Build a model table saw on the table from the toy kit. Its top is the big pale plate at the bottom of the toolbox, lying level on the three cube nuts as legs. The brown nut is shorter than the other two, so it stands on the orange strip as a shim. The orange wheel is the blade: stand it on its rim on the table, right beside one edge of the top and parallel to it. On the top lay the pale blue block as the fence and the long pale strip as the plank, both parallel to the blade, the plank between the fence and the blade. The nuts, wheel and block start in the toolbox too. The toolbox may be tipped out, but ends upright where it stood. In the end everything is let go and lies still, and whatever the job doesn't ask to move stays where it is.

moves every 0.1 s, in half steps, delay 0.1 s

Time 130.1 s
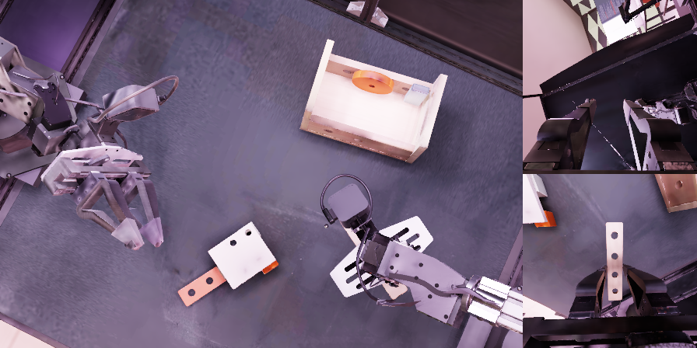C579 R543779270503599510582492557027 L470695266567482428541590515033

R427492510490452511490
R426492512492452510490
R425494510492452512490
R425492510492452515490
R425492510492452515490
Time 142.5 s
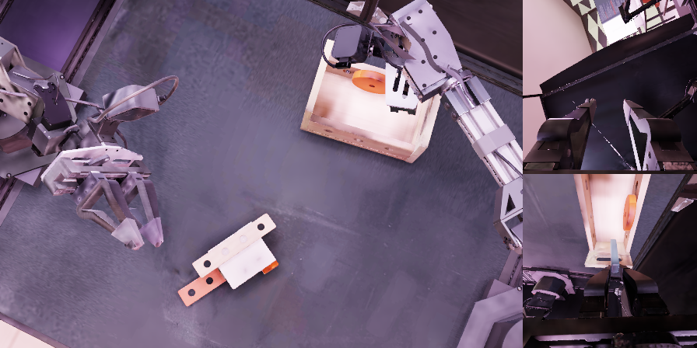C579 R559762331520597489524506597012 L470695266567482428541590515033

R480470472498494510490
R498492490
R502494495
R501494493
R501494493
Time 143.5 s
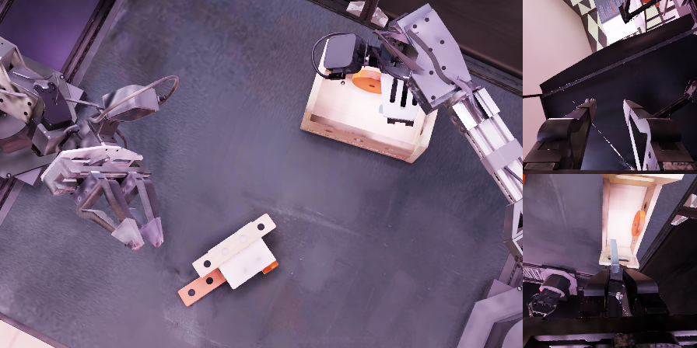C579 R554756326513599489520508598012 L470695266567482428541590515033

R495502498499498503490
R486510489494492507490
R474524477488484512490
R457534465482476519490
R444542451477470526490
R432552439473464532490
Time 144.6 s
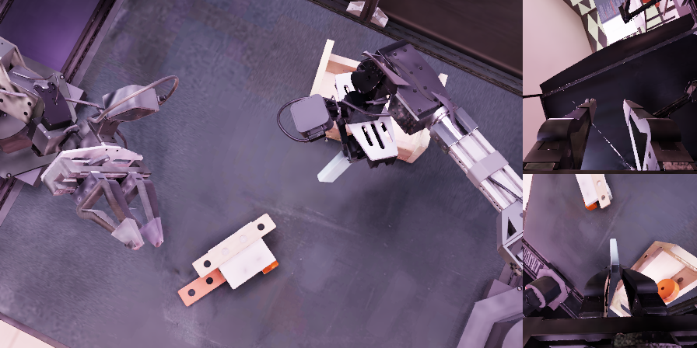C579 R532769304482590461468532589012 L470695266567482428541590515033

R412544402470476558490
R417538406472484557490
R424532412475492556490
R430526420479498554490
R436524433483502548490
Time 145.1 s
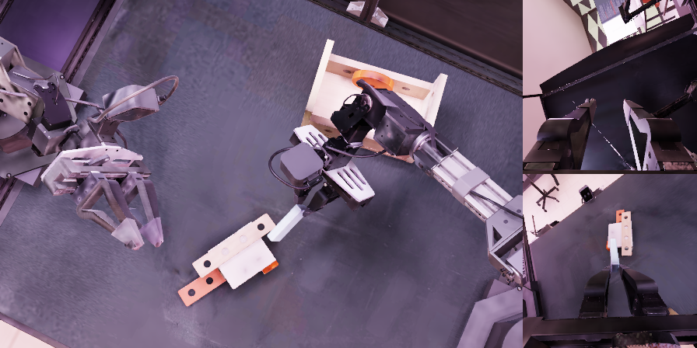C579 R514776284454567442439523575012 L470695266567482428541590515033

R445526444484508543490
R452526454488512536490
R461526463490516531490
R469526472494516525490
R478528477495516518490
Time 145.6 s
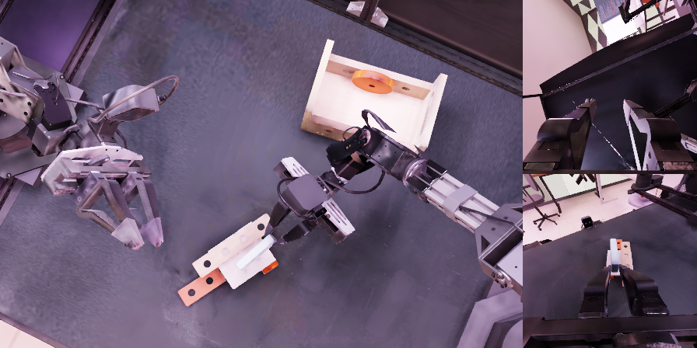C579 R503778274433546442437506577012 L470695266567482428541590515033

R483528482495514513490
R490526487494512507490
R494522492495508503490
R499518494495504498490
R499516494
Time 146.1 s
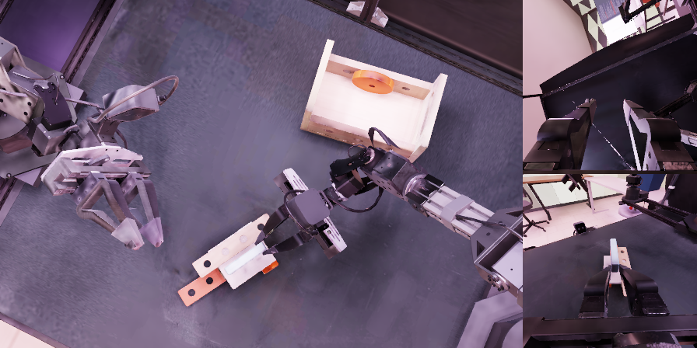C579 R500781272424539448443499582012 L470695266567482428541590515033

R502516495
R501514493
R502510495
R501506497
hold
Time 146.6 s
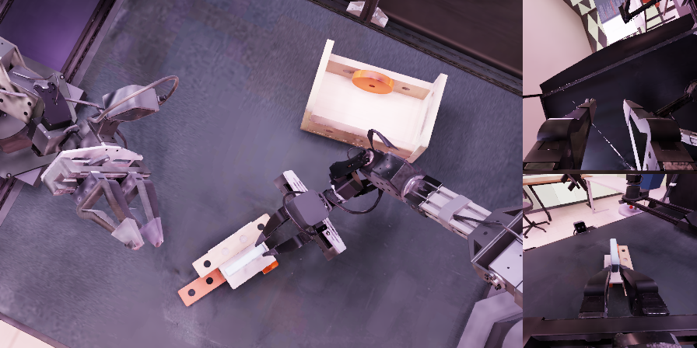C579 R500782271424539448443501582012 L470695266567482428541590515033

hold
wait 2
R500512500
R502524499
R502532499
R501534502
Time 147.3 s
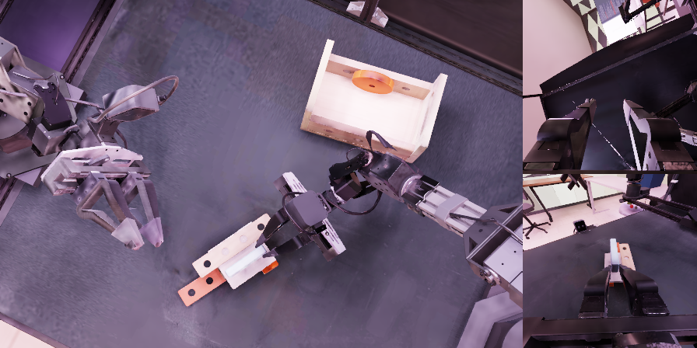C579 R500785271425539447443502582012 L470695266567482428541590515033

R501524502
R498514505
R493508510505500502490
R494506511506500504490
R493500510504500505490
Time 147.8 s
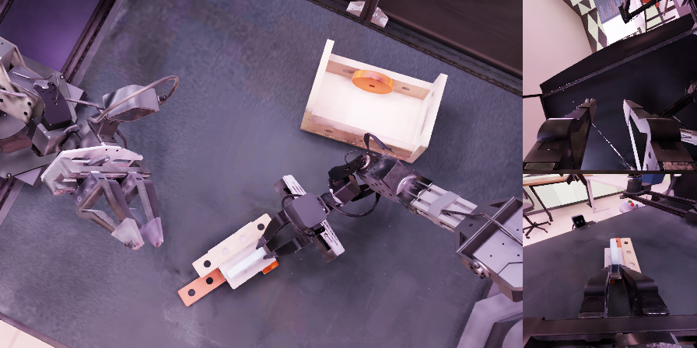C579 R500790271425539447443503582012 L470695266567482428541590515033

R496498506
R500500504503500501490
R500498504503500501514
R500498504503500501512
R500498504503500501508
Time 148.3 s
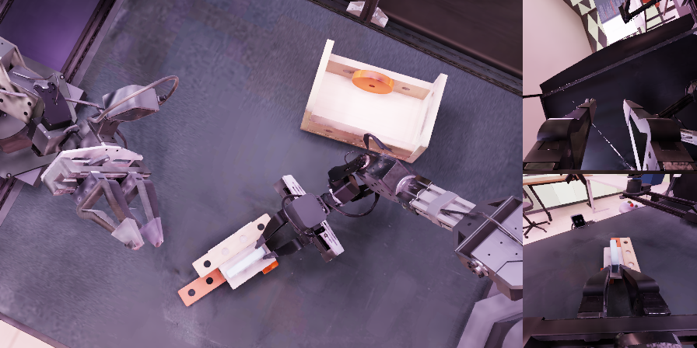C579 R500790271424539447443502582018 L470695266567482428541590515033

R500498504
R500498504
R500498504
R497464508
R493430510503500503500
R514406540506508493500
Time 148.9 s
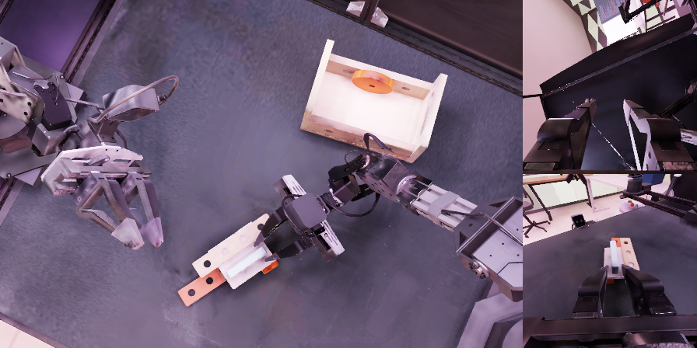C579 R500788271425539447443502582023 L470695266567482428541590515033

R534400568507516481500
R549402592511522475500
R555404600512524473500
R558412592510522469500
R558418588507522468500
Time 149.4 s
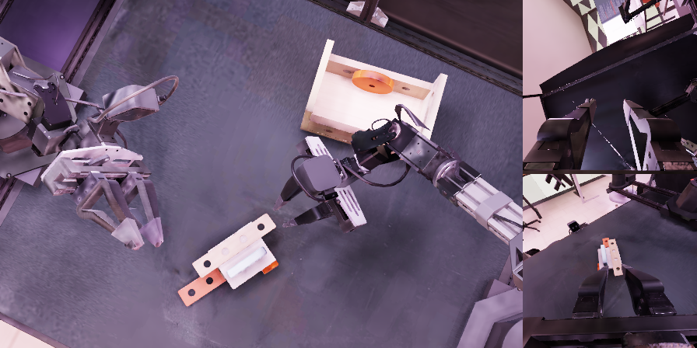C579 R508769285427554458456509589023 L470695266567482428541590515033

R537446556507512481500
R518470529506506493500
R503484512
R497486508
R497486508
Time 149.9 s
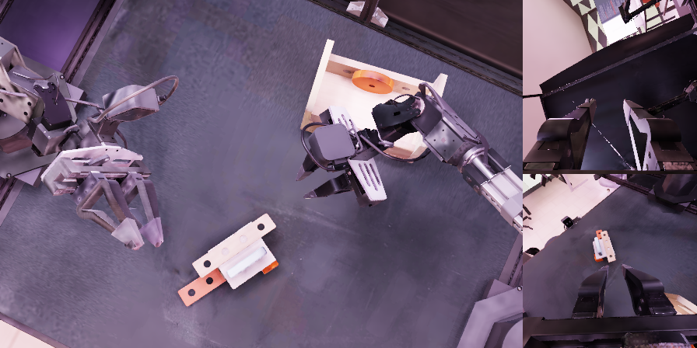C579 R515762293431563464464513592023 L470695266567482428541590515033

R495486509
R498488505
R498494505
R499496503
hold
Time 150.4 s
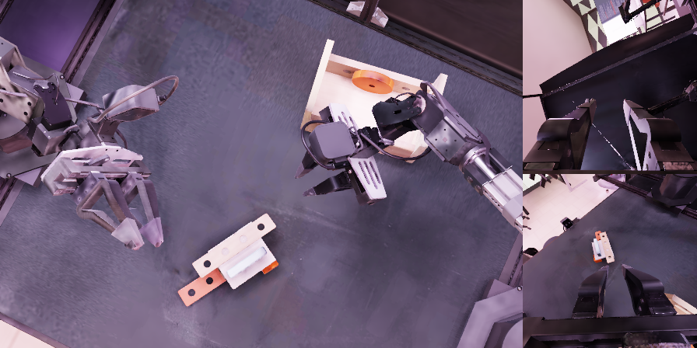C579 R515761294430563465464512593023 L470695266567482428541590515033

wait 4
R502502504501500497500
R508510516500502491500
R517520532501504482500
R528534551499508470500
R542546571501514460500
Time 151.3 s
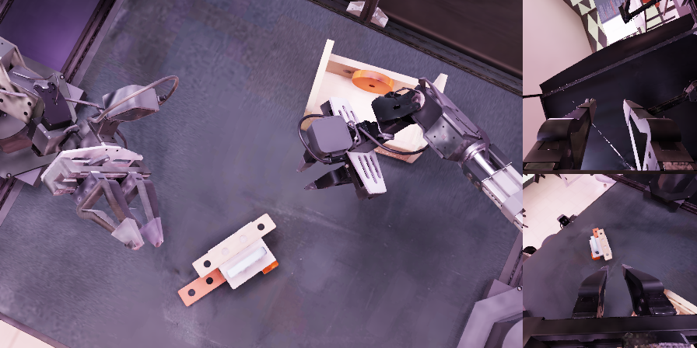C579 R516761298434568467467513594023 L470695266567482428541590515033

R553552586502518453500
R563552598504524447500
R574550611507528444500
R580544615511532444500
R585538617515536447500
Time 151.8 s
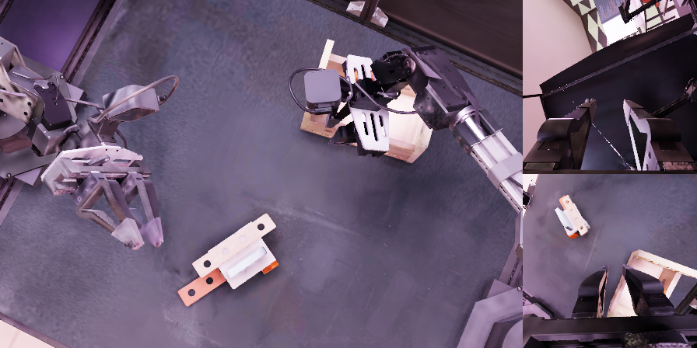C579 R528770318458588480492519598023 L470695266567482428541590515033

R585530612517538450500
R581520603517536457500
R572514588516530464500
R556508569513524472500
R538508544509516481500
